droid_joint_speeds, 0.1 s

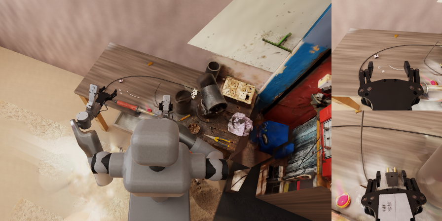R joints 24 15 -61 -103 56 21 -72, 483 -15 35, 88 0 -48, -1 -100 -1, 47. L joints 3 13 -30 -125 -5 50 -47, 465 325 198, 93 -28 -26, -28 -96 5, 70. Camera -172 -20 1197, 46 0 -89, 5 -100 2

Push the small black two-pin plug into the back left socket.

[-0.03, 0.01, 0.00, 0.02, -0.01, -0.05, 0.04, 0.33, 0.00, 0.00, 0.00, 0.00, 0.00, 0.00, 0.00, 0.00]
